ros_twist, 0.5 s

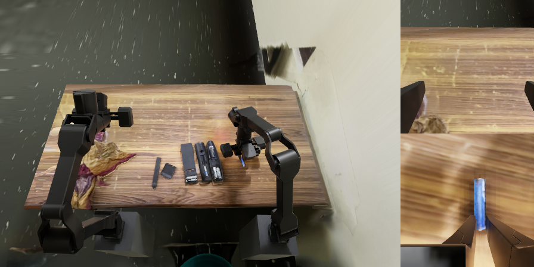R 310 -193 18, -28 -7 -96, -26 96 1, 7. L 350 309 288, 76 1 -64, 2 -100 1, 86. Camera -127 -8 972, 50 0 -86, 2 -100 1

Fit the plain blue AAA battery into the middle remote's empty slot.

right_twist: {linear: {x: 0.000, y: 0.003, z: 0.034}, angular: {x: 0.00, y: 0.00, z: 0.00}}
right_gripper: {position: 0.000}
left_twist: {linear: {x: 0.000, y: 0.000, z: 0.000}, angular: {x: 0.00, y: 0.00, z: 0.00}}
left_gripper: {position: 0.086}
